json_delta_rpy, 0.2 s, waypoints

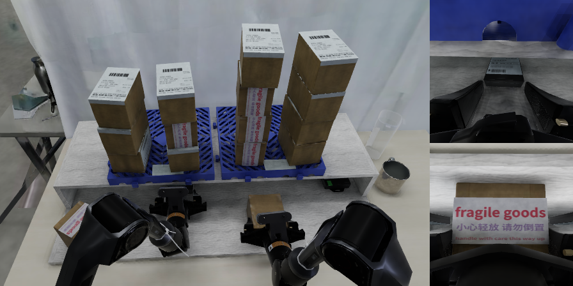R 319 -154 63, 87 3 -50, -3 100 0, 90. L 434 97 38, 92 3 -40, 3 -100 0, 83. Camera -131 0 828, 71 -1 -71, -2 -100 0

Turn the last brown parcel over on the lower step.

{"right": {"position": {"x": 0.0, "y": 0.1, "z": 0.0}, "rotation": {"roll": -0.1, "pitch": 0.0, "yaw": 0.0}, "grip": 0.60}, "left": {"position": {"x": -25.4, "y": 0.9, "z": 5.4}, "rotation": {"roll": -0.2, "pitch": 1.1, "yaw": 0.1}, "grip": 1.00}}
